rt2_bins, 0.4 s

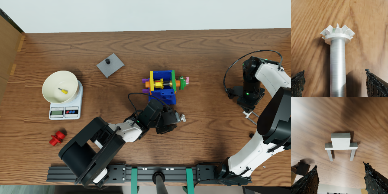R 282 -407 59, -35 -35 -87, 74 -67 -2, 48. L 231 -60 25, 17 -74 -65, -98 -22 0, 57. Camera 68 33 799, 34 4 -94, 0 -100 -4

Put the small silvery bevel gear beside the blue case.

0 127 129 128 128 129 128 123 129 126 126 127 127 128 95
